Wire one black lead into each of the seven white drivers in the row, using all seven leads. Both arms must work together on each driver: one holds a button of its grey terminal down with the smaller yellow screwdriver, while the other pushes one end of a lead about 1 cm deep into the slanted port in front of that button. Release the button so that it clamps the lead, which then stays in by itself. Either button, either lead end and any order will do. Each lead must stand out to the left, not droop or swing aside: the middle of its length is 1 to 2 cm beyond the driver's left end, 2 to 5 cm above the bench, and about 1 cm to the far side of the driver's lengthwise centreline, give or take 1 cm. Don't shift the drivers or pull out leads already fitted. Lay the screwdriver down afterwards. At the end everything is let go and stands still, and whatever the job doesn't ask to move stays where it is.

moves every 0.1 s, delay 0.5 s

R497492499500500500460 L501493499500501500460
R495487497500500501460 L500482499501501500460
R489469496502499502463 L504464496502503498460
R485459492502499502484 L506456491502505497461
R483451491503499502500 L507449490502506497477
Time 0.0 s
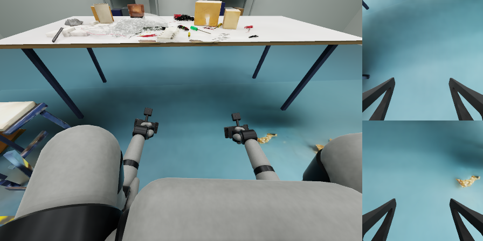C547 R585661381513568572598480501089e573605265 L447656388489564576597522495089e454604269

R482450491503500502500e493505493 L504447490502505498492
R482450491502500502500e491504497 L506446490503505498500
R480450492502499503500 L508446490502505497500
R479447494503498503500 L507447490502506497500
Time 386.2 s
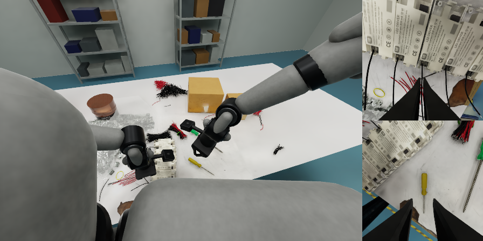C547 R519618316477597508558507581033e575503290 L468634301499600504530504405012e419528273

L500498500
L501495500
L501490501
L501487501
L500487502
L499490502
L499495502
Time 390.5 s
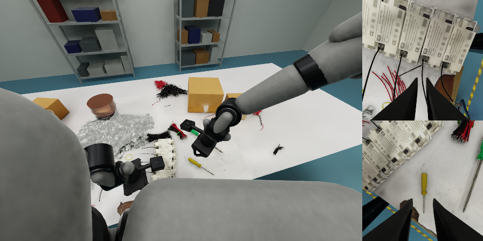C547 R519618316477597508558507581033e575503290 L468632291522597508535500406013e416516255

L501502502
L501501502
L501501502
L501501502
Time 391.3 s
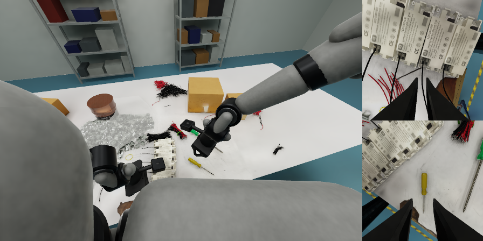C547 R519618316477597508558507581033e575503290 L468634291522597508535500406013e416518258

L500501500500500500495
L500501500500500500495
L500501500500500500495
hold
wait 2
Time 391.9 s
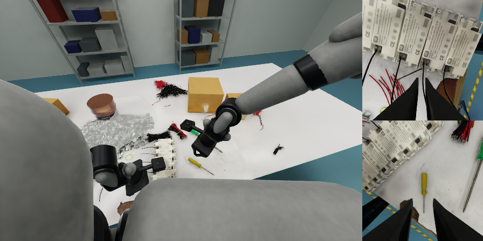C547 R519618316477597508558507581033e575503290 L468634291522597508536500407009e416518258

hold
L501500500499500504506
L501499500499500508500
L503499500499501509500
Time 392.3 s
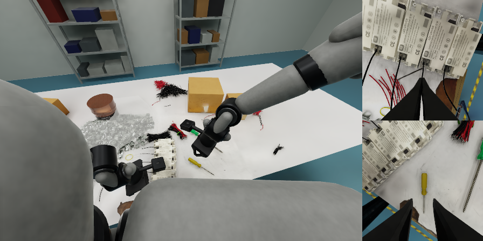C547 R519618316477597508558507581033e575503290 L468634291522597508536500407002e416518258

L506499499499501509500
L505499499499501505500
L505500498
L502500497
L502500498
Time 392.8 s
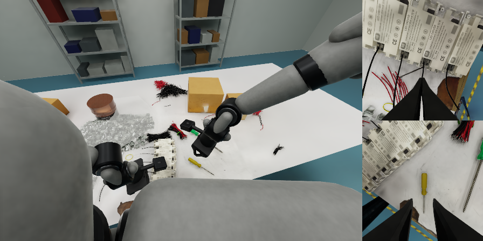C547 R519618316477597508558507581033e575503290 L467634292515599508536502407001e416519261

L502500498
L502500498
L502500499
hold
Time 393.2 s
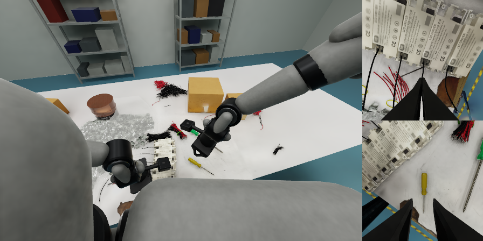C547 R519618316477597508558507581033e575503290 L468634292508599507535504407001e417522265

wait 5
L501500499500500504500
L501500499499500508500
L503500501500500506500
L504501501
hold
hold
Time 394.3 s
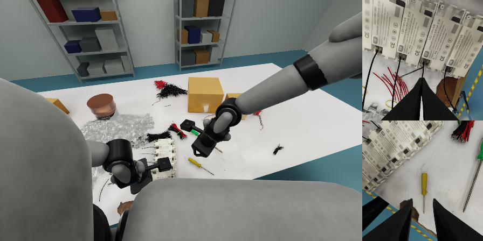C547 R519618316477597508558507581033e575503290 L469633291508599507535504407001e417522265

L499501501
hold
hold
hold
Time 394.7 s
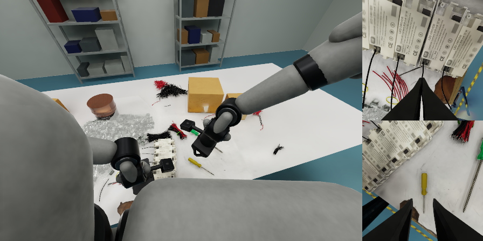C547 R519618316477597508558507581033e575503290 L469633291502600506535505406001e418524268

hold
L500501501500500500514
L500501501500500500513
L500501500500500500509
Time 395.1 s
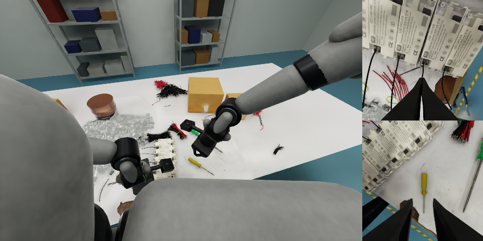C547 R519618316477597508558507581033e575503290 L469633291502600506535505407001e418524269

hold
hold
hold
L500498500
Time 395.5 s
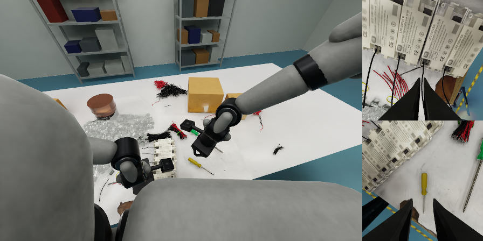C547 R519618316477597508558507581033e575503290 L469633291501600507535506407009e418524269

L500495500
L502489499
L501485500
L501487500
L500490500
L500495499
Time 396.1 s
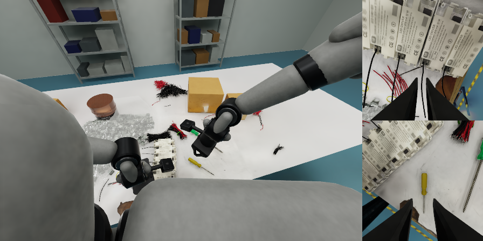C547 R519618316477597508558507581033e575503290 L470633291502600506535505407013e418524268

hold
hold
hold
hold
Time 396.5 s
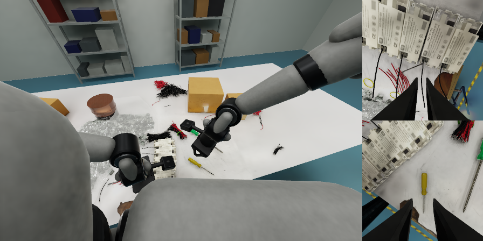C547 R519618316477597508558507581033e575503290 L470627291502600507535506406013e418521266

hold
hold
L500495501500501498500
L499488503500503496500
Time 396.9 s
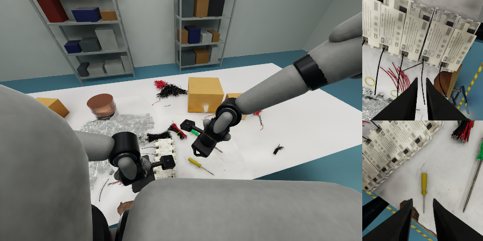C547 R519618316477597508558507581033e575503290 L470627291502600507535506407013e418520266

L494478510503506492540
L491472513503507489540
L480476522504507489527
L473485527504507488508
L474495518502503494500
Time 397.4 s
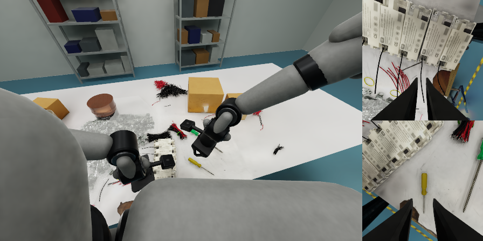C547 R519618316477597508558507581033e575503290 L470625291504600505534504406013e418518262

L475497517502503494500
L479497519502507491500
L472499521502505494500
L479501513501504495500
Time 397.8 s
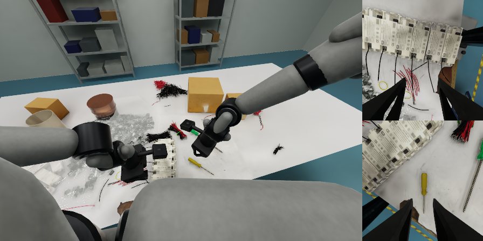C547 R519618316477597508558507581033e575503290 L468615297522597506524500403053e418508245

L485502510500504494500
L485501510500503495500
L488502508500502496500
L492502506500502497500
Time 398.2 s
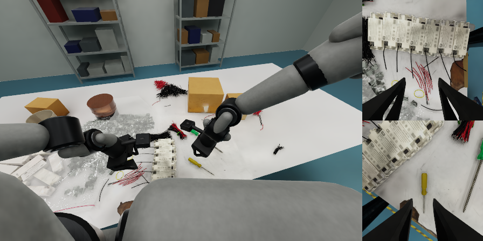C547 R519618316477597508558507581033e575503290 L458613305534594506517501401053e418507240

L493502505500502498500
L494502505500502498500
L494502505500502497500
L493502505500502497500
